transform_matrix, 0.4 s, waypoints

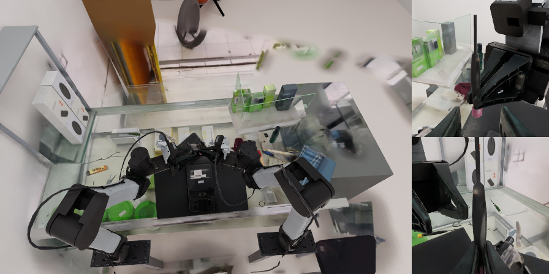R 321 -11 167, 36 93 -2, 93 -36 -1, 7. L 304 39 184, 34 -94 -6, -94 -35 5, 32. Camera -103 -3 937, 53 -3 -85, -6 -100 0
right matrix: 0.018 0.933 0.360 0.321 0.018 -0.360 0.933 -0.011 1.000 -0.010 -0.023 0.167; gripper: 0.007
left matrix: 0.065 -0.937 0.344 0.304 -0.036 -0.347 -0.937 0.039 0.997 0.048 -0.057 0.184; gripper: 0.032

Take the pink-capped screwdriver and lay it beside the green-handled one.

right matrix: 0.023 0.933 0.359 0.322 0.013 -0.360 0.933 -0.011 1.000 -0.017 -0.021 0.167; gripper: 0.000
left matrix: 0.014 -0.934 0.357 0.308 -0.009 -0.357 -0.934 0.039 1.000 0.010 -0.013 0.203; gripper: 0.034
